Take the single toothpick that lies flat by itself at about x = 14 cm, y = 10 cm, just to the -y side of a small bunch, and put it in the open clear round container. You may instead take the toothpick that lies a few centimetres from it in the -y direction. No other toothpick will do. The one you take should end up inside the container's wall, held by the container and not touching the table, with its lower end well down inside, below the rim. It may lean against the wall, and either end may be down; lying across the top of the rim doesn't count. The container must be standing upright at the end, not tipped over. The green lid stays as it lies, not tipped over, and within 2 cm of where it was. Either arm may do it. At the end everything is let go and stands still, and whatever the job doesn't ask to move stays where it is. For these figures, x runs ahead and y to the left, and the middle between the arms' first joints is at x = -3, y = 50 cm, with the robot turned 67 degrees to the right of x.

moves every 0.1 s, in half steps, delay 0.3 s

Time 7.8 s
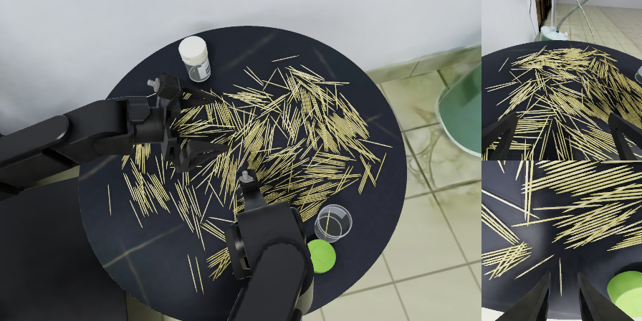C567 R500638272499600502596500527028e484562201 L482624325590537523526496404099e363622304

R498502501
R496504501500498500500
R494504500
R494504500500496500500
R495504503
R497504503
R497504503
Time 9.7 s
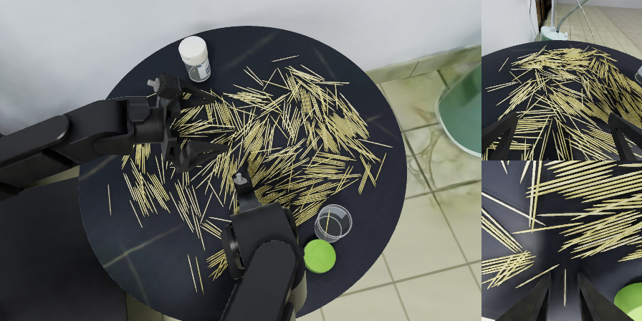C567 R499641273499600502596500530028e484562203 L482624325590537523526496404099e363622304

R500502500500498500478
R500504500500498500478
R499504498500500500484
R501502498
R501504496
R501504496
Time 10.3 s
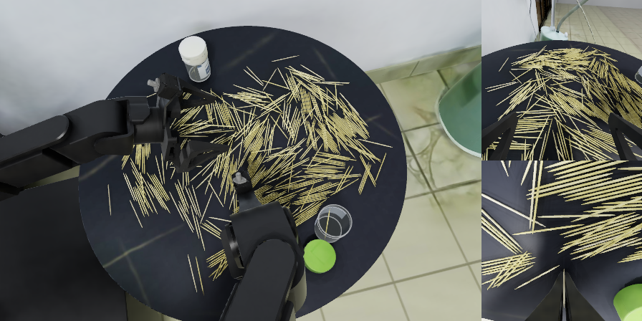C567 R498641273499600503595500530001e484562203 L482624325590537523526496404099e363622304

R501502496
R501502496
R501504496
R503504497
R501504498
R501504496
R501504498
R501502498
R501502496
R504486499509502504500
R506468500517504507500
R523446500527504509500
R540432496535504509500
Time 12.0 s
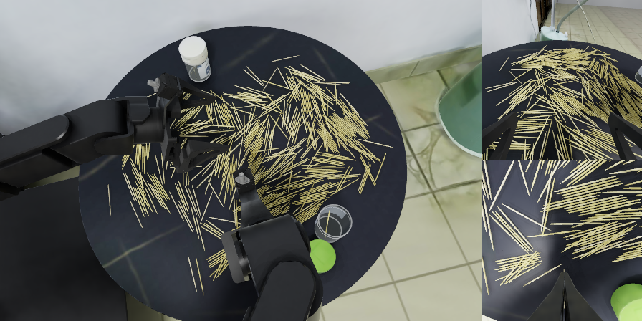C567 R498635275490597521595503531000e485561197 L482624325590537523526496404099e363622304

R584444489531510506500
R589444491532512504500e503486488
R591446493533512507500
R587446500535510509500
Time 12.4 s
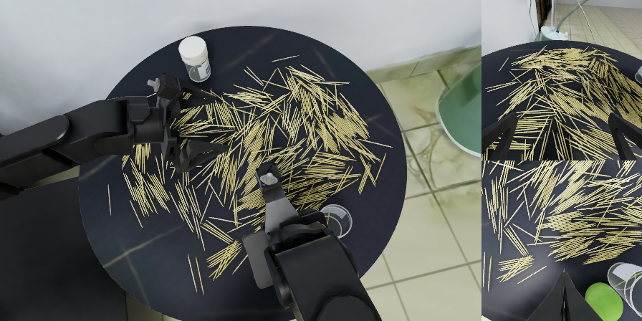C567 R504624279481587545594503533000e486558193 L482624325590537523526496404099e363622304

R571458504524510504500
R553462510516508502500
R536470505512504501500
R536474503510506501500
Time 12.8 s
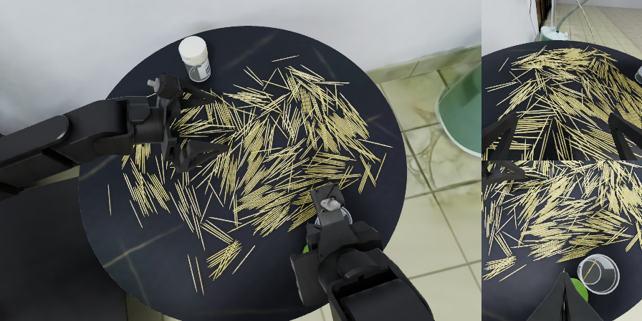C567 R517618278477574564595502531000e486556194 L482624325590537523526496404099e363622304

R532474502509504498500
R532474502509504498500
R528474503508502500500
R524478502506502500500
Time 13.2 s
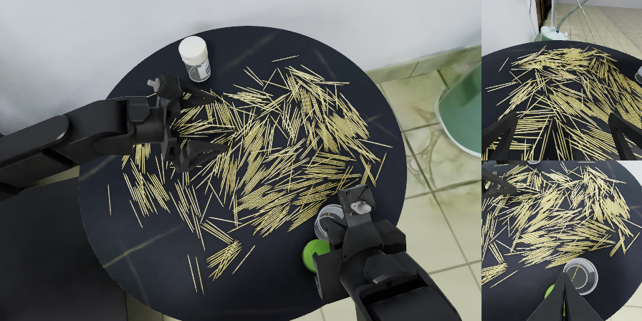C567 R521615280477567570595502530000e487553200 L482624325590537523526496404099e363622304

R521482499
R516486496
R514486495
R513484497
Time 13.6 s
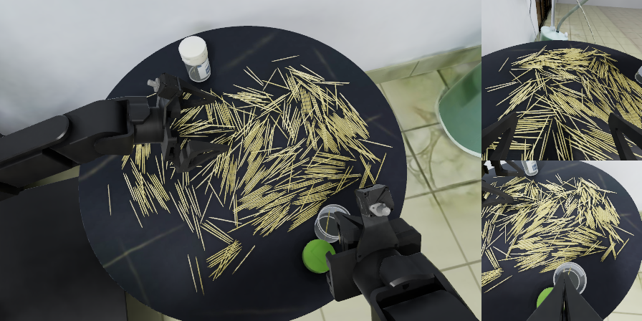C567 R524613281476563574596502529000e487551204 L482624325590537523526496404099e363622304

R510482501
R510482501
R508484502
R504492499
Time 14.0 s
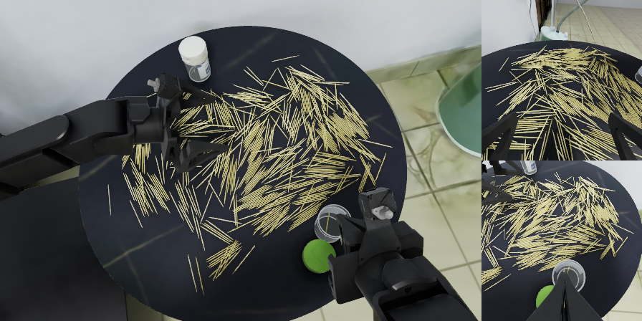C567 R525613281477563574596502529000e487551204 L482624325590537523526496404099e363622304

hold
hold
R499494520510510503500
R497490543519518505500
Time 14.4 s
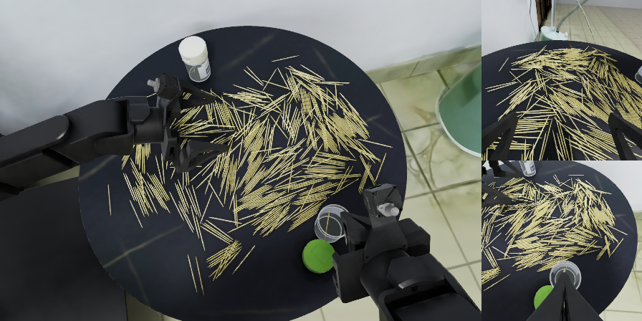C567 R526612281477563574596501529000e487550204 L482624325590537523526496404099e363622304

R482500543527518507500
R481522526527522509500
R487528503517512507500
R490528491505502503500
R503524490
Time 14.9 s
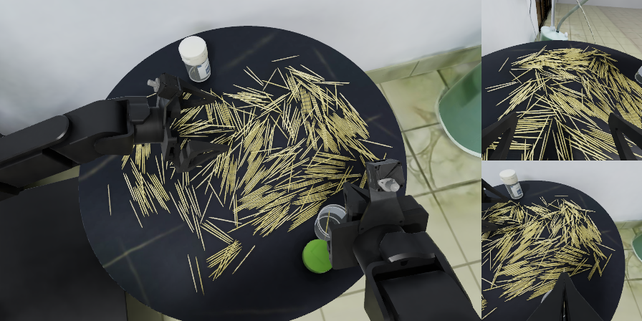C567 R527609291487552584599499516000e486555202 L482624325590537523526496404099e363622304

R506530487
R504538486
R498540491
R493536496
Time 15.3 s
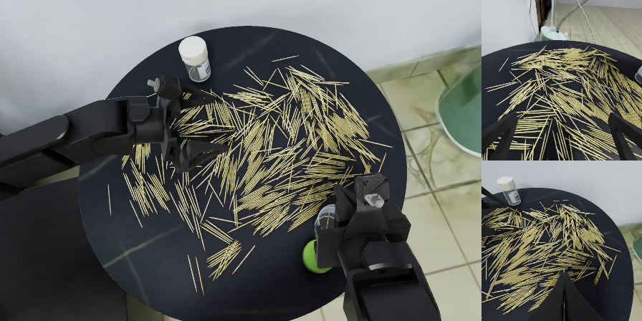C567 R525612290489547588599500513000e484561199 L482624325590537523526496404099e363622304

R491532496
R491534494
R492534492
R489532495
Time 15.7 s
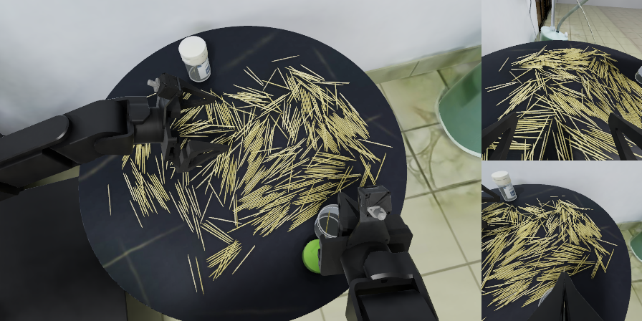C567 R527616289490547588599499512000e484561200 L482624325590537523526496404099e363622304

R489530495
R490530497
R490528497
R490522499
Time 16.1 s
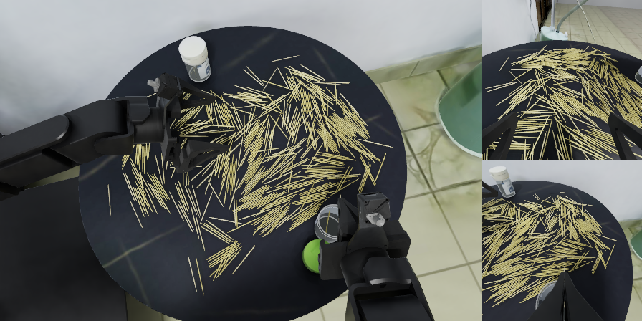C567 R527618288490547588599499512000e484561201 L482624325590537523526496404099e363622304

R490516497
R490516499
R490516499
R490516497
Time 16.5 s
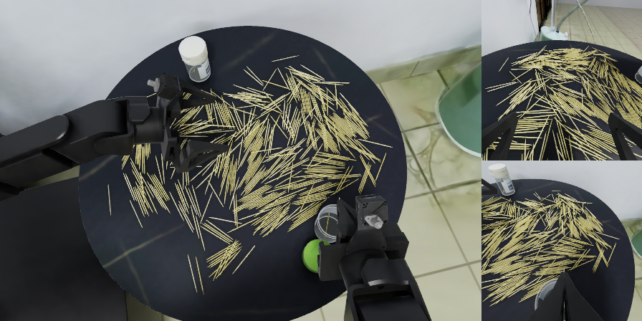C567 R527620288490547588599499512000e484561202 L482624325590537523526496404099e363622304

R492514498
R496508499
hold
hold
hold
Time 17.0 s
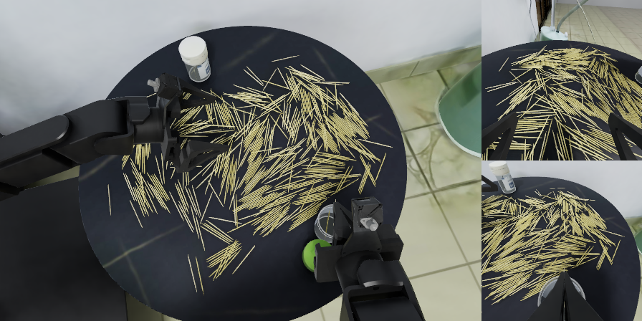C567 R526622287490548587599500512000e484562202 L482624325590537523526496404099e363622304

R499500502500498500514
R500500500500500500514
R504498501498500499511
R502492501
R502494501
hold
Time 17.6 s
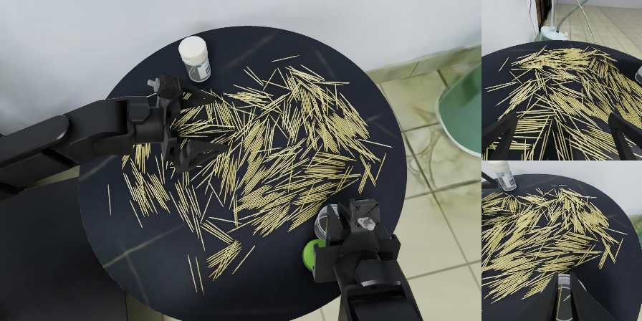C567 R525623287489548587599501512012e484562203 L482624325590537523526496404099e363622304

R500496500
R501478496
R504462491
R507424467504500499537
R518404432502502499537
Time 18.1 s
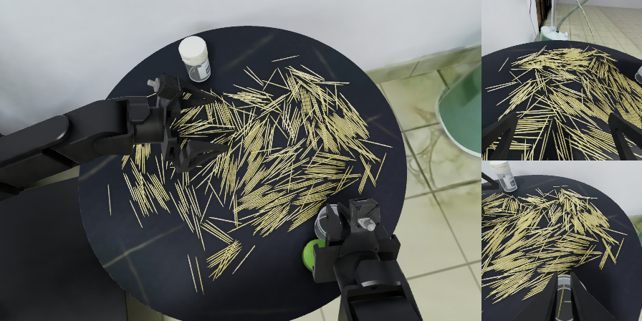C567 R525623287488549586599501513013e484562202 L482624325590537523526496404099e363622304

R517430443505502495523
R511468476505500495505
R496488507
R496490509
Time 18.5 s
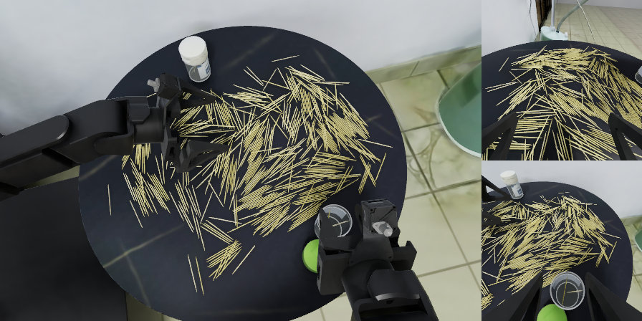C567 R526612281489550586599502512047e484562192 L482624325590537523526496404099e363622304

R498490508
R499492504
R499490504
R499490504
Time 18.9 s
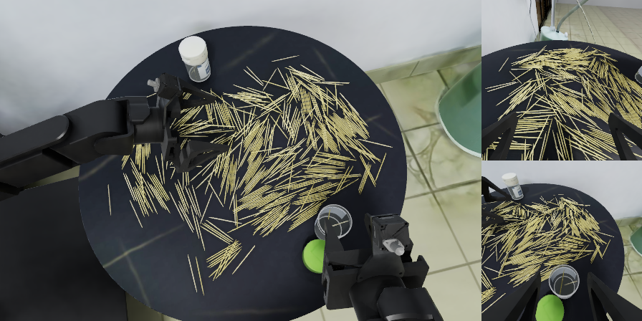C567 R526610279489549587599501512049e485561188 L482624325590537523526496404099e363622304

R501492502
R502496501
hold
hold
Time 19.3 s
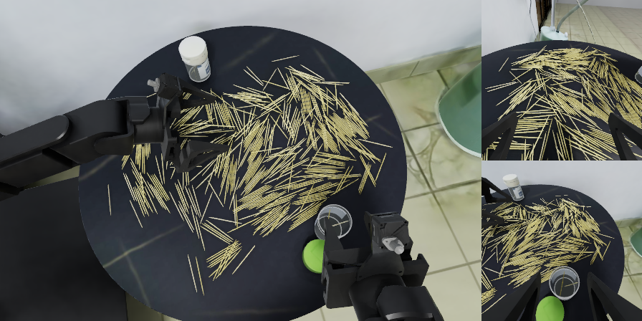C567 R526610280489548587599501512049e485561188 L482624325590537523526496404099e363622304

hold
hold
hold
hold
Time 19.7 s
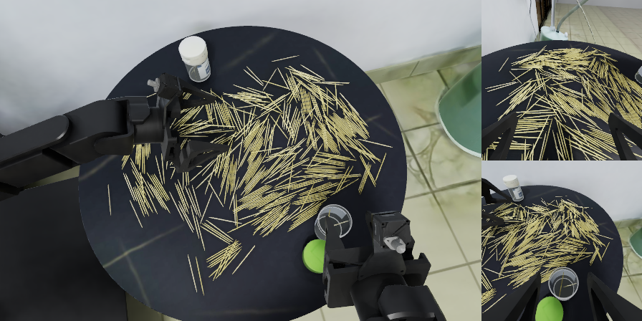C567 R526609280489548587599501512049e485561188 L482624325590537523526496404099e363622304

hold
hold
hold
hold
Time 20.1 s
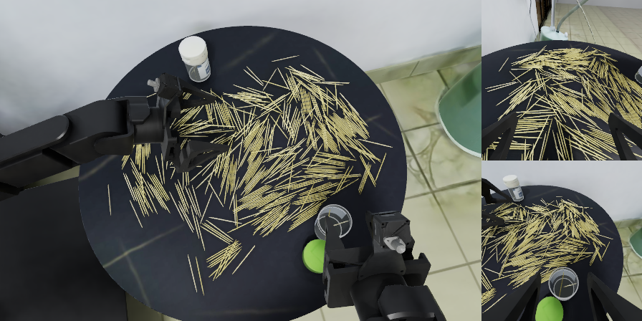C567 R526609280489548587599501512049e485561188 L482624325590537523526496404099e363622304

hold
hold
hold
hold
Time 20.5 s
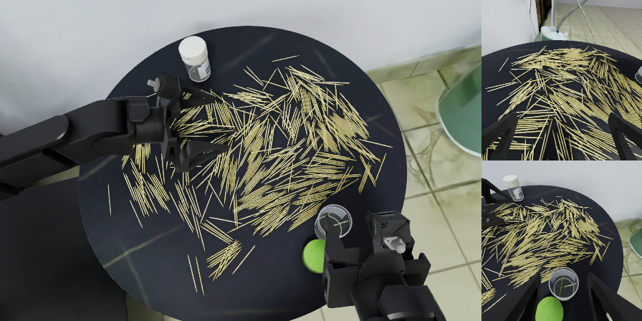C567 R526609280489548587599501513049e485561188 L482624325590537523526496404099e363622304

done
